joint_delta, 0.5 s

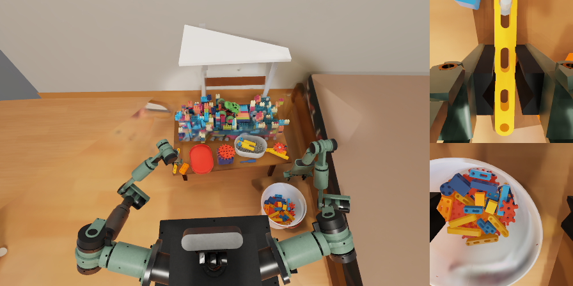R joints 127 -67 -71 -101 28 143 8, 403 -463 4, -2 1 -100, 0 -100 -1, 75. L joints 32 88 -56 -88 -34 116 -53, 534 214 20, 21 -1 -98, -12 -99 -1, 13. Camera -130 -16 1263, 54 0 -84, -5 -100 -2

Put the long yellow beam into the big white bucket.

L469506482468477562476487
